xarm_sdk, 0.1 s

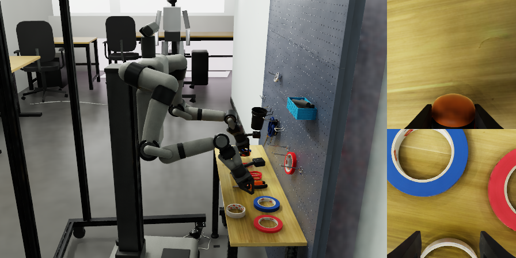R 477 -232 111, 48 14 -87, 27 -96 -1, 41. L 497 316 38, 41 14 -90, -4 -98 -18, 29. Base. Camera 355 -1697 907, -7 94 -34, 100 8 0
right.set_servo_cartesian([476.6, -231.8, 110.6, -179.3, -29.8, 15.1])
right.set_gripper_position(389)
left.set_servo_cartesian([497.3, 316.3, 38.3, -169.0, -23.6, -6.8])
left.set_gripper_position(272)
base.move(0.0, 0.0, 0.0)

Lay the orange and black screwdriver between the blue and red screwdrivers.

right.set_servo_cartesian([476.5, -231.7, 110.5, -179.2, -29.7, 15.1])
right.set_gripper_position(400)
left.set_servo_cartesian([499.8, 317.0, 31.3, -168.9, -23.4, -6.7])
left.set_gripper_position(0)
